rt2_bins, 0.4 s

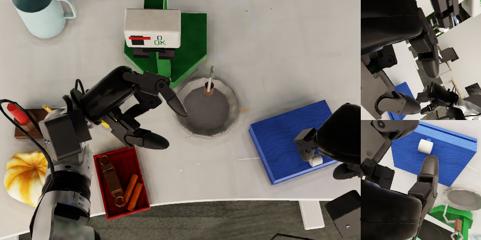R 207 -204 70, -3 0 -100, 68 74 -2, 38, tips 2 58 132, 0 107 127, -44 44 62. L 263 31 212, -58 -78 -24, -57 60 -57, 39, tips 15 -57 131, 14 -102 134, -33 -36 59. Camera 65 55 777, 34 -6 -94, -18 -98 0

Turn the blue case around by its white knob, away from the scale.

0 129 128 128 128 129 32 142 128 128 128 128 128 128 128 128 128 128 128 128 128 128 128 139 128 128 128 128 128 128 128 128 128
